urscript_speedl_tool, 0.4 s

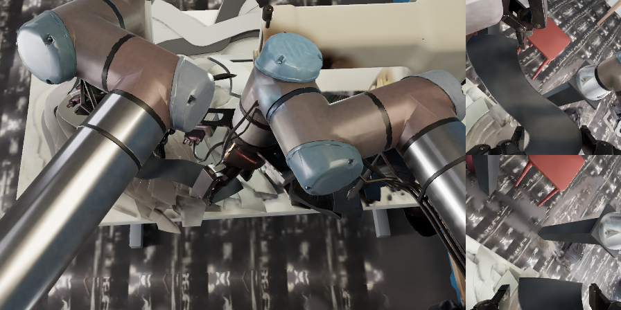R -15 747 232, -28 93 -25, -72 -38 -58, 88. L -155 721 270, -3 87 -49, -70 -37 -61, 66. Camera 1011, 0 93 37, 100 0 0

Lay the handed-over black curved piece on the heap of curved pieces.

speedl(in_tool([0.033, -0.009, -0.068, 0.00, 0.00, 0.00]), a=5) # right
rq_move(0) # right
speedl(in_tool([0.000, 0.001, 0.000, 0.00, 0.00, 0.00]), a=5) # left
rq_move(109) # left
